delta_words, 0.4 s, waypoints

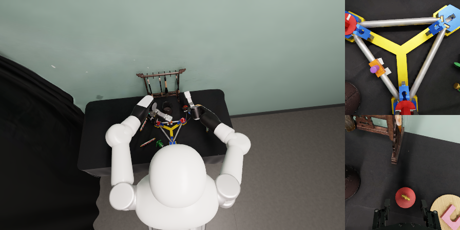R 90 1205 651, -19 79 58, 95 0 31, 57. L -150 1207 529, 11 99 -6, -45 -1 -89, 25. Camera 1267, -2 90 44, 100 2 0

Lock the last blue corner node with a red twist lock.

R left 5 down 23 away 16 tipaway 0 open 1 L left 3 up 42 away 3 tipaway 0 close 1
